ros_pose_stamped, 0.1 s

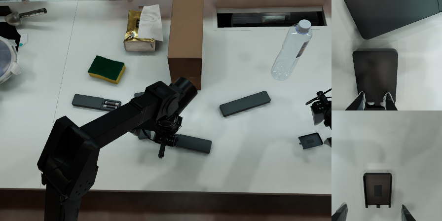R 318 -360 58, -2 0 -100, -97 -26 2, 53. L 312 50 26, 1 0 -100, 98 -21 1, 18. Camera -1 4 864, 43 7 -90, 3 -100 -6
right_pose: {position: {x: 0.3176, y: -0.3602, z: 0.0577}, orientation: {x: 0.793, y: -0.610, z: -0.009, w: 0.006}}
right_gripper: {position: 0.0534}
left_pose: {position: {x: 0.3125, y: 0.0503, z: 0.0256}, orientation: {x: 0.779, y: 0.627, z: 0.003, w: 0.003}}
left_gripper: {position: 0.0176}

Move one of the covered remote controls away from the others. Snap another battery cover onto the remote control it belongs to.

right_pose: {position: {x: 0.3176, y: -0.3602, z: 0.0575}, orientation: {x: 0.793, y: -0.610, z: -0.010, w: 0.006}}
right_gripper: {position: 0.0542}
left_pose: {position: {x: 0.3141, y: 0.0532, z: 0.0375}, orientation: {x: 0.779, y: 0.627, z: -0.001, w: -0.007}}
left_gripper: {position: 0.0541}
